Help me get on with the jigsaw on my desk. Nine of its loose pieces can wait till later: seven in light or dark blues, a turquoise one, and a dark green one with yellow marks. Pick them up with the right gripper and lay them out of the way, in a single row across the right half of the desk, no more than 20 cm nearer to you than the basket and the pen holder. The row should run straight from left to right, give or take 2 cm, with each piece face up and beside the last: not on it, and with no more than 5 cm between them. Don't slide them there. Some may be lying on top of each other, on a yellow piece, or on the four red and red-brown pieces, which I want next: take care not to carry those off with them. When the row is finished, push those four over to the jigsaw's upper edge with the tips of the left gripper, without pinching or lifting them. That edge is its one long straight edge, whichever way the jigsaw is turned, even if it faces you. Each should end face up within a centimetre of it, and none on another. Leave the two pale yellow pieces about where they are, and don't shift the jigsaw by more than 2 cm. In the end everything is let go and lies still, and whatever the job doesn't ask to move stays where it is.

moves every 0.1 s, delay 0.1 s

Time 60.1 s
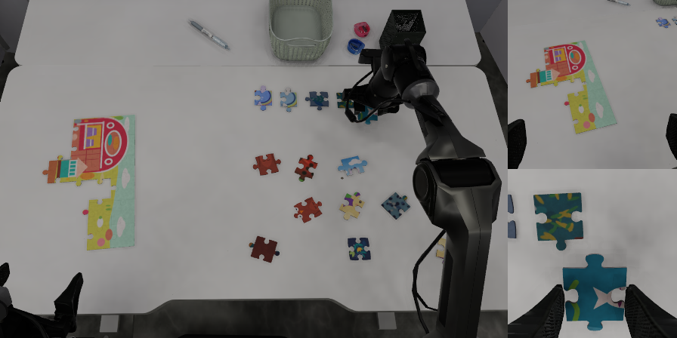C564 R567703386501597522600500496043 L425655281509553584599501489100

R517519538509495499506
R510519525507497499500
R505517512504498500500
R503515508503499500500
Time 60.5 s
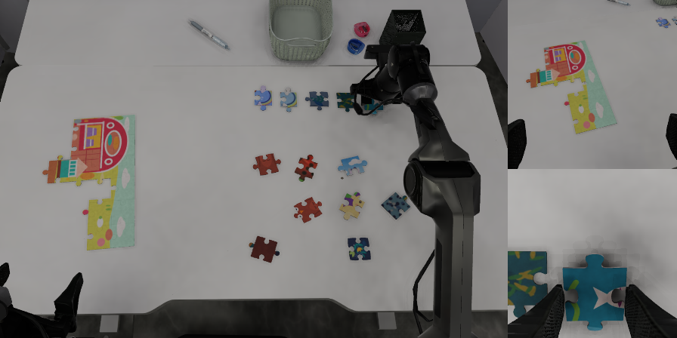C564 R573712396501596528600499500043 L425655281509553584599501489100

R500509506
R497509504
R497506503502501500514
R498503503502501501512
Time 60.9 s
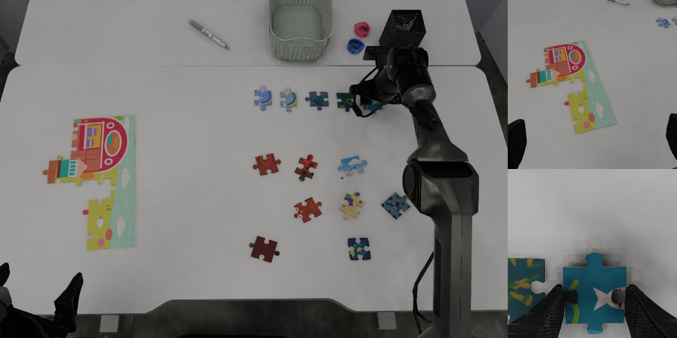C564 R572714397500596529600499501045 L425655281509553584599501489100

R499501502501500501507
hold
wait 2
R499487498
R499474495
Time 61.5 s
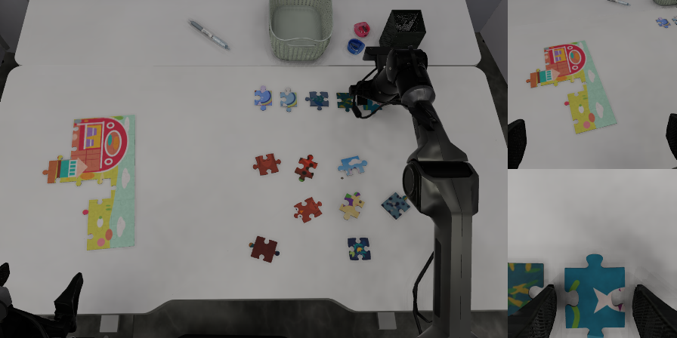C564 R572714398500595531600500500054 L425655281509553584599501489100

R498468475499500499500
R498470477
R495468466501499498500
R491474449500499498500
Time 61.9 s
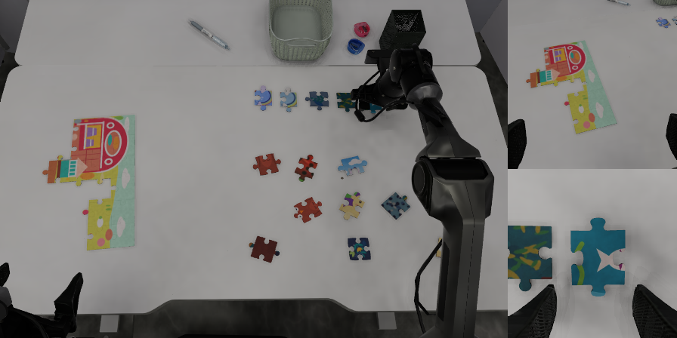C564 R572709390500597525600500501054 L425655281509553584599501489100

R489478429497499498500
R488482421497498498500
R487486419497498499500
R487489419497499499500
